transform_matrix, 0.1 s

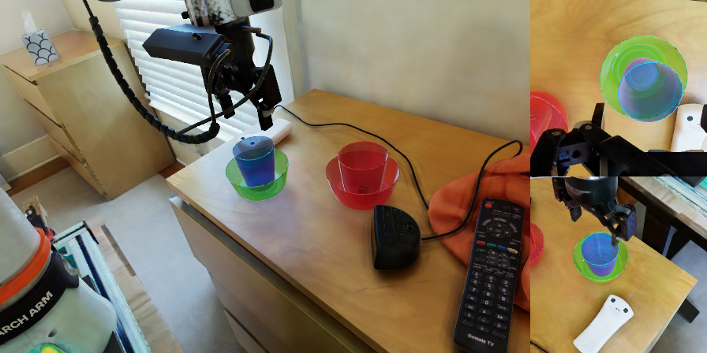R 382 68 142, 1 -2 -100, -17 99 -2, 88. Camera 124 -399 431, 39 69 -61, 78 -60 -17
matrix: -0.986 -0.169 0.006 0.382 -0.169 0.985 -0.017 0.068 -0.003 -0.018 -1.000 0.142; gripper: 0.088

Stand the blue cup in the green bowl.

matrix: -0.984 -0.178 -0.001 0.383 -0.178 0.984 -0.005 0.072 0.002 -0.005 -1.000 0.145
